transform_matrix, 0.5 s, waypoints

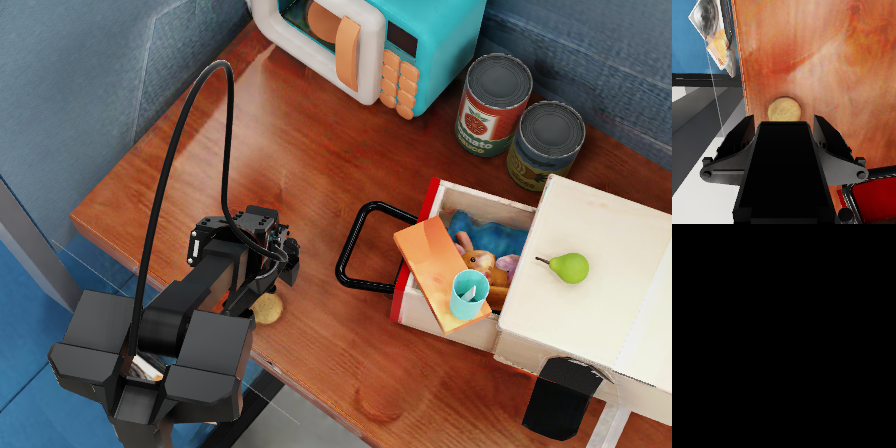R 225 122 42, 0 1 -100, 100 1 0, 53. Camera 28 -131 915, 32 26 -91, 63 -77 0
matrix: -0.012 1.000 -0.002 0.225 1.000 0.012 0.014 0.122 0.014 -0.002 -1.000 0.042; gripper: 0.053

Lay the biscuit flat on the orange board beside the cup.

matrix: 0.003 1.000 0.001 0.224 1.000 -0.003 0.002 0.123 0.002 0.001 -1.000 0.011
